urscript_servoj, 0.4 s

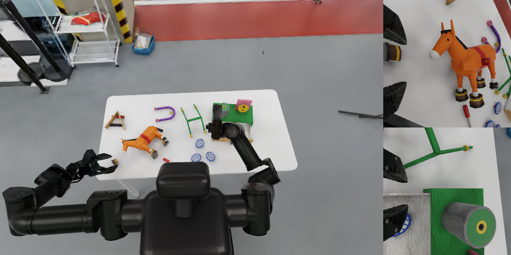R joints -32 -26 28 -93 -90 54 -69, 550 -174 80, 52 -6 -85, -12 -99 0, 38. L joints -33 94 -81 -95 54 -19 -28, 346 405 73, 46 -57 -69, -79 -62 -2, 61. Camera -96 -15 1280, 47 -2 -88, -3 -100 0
servoj([-0.5520, -0.4478, 0.4952, -1.6212, -1.5745, 0.9352, -1.2108]) # right
rq_move(154) # right
servoj([-0.5832, 1.6345, -1.4172, -1.6537, 0.9393, -0.3329, -0.4932]) # left
rq_move(90) # left

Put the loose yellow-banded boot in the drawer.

servoj([-0.5520, -0.4495, 0.4965, -1.6208, -1.5716, 0.9356, -1.2076]) # right
servoj([-0.5575, 1.5804, -1.4512, -1.4723, 0.9592, -0.4690, -0.5772]) # left
rq_move(89) # left
